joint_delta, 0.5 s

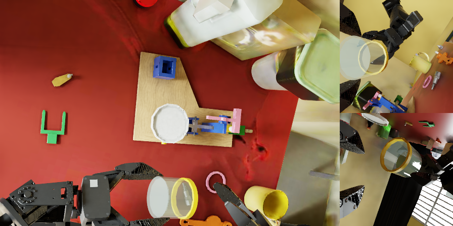R joints 108 -107 -54 -127 59 20 -41, 330 -51 232, 41 90 14, -37 3 93, 63. L joints 18 58 -22 -122 -115 1 37, 295 43 193, 28 -96 4, 83 22 -51, 80. Camera 366 336 868, 12 -35 -93, 28 -89 37

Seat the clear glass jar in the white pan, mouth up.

R500500500500500500500501 L454357414560577582510459
